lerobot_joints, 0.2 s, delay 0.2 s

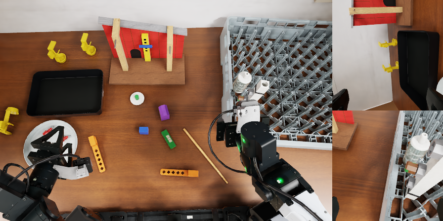R joints 24 48 29 -16 21 7, 286 -189 172, 84 -2 -53, 5 -99 10, 94. L joints 47 29 27 -31 50 117, 225 294 210, 92 -15 -36, -36 6 -93, 75. Camera 70 27 792, 36 -1 -93, -4 -100 0
{"right_j1.pos": 24.2, "right_j2.pos": 48.1, "right_j3.pos": 29.0, "right_j4.pos": -15.6, "right_j5.pos": 21.4, "right_j6.pos": 7.2, "right_grip.pos": 99, "left_j1.pos": 47.4, "left_j2.pos": 29.2, "left_j3.pos": 27.0, "left_j4.pos": -31.5, "left_j5.pos": 49.9, "left_j6.pos": 116.9, "left_grip.pos": 79}

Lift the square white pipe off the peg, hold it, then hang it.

{"right_j1.pos": 20.2, "right_j2.pos": 48.5, "right_j3.pos": 15.4, "right_j4.pos": 10.6, "right_j5.pos": 29.4, "right_j6.pos": 7.3, "right_grip.pos": 100, "left_j1.pos": 47.4, "left_j2.pos": 29.2, "left_j3.pos": 27.0, "left_j4.pos": -31.5, "left_j5.pos": 49.9, "left_j6.pos": 116.9, "left_grip.pos": 80}
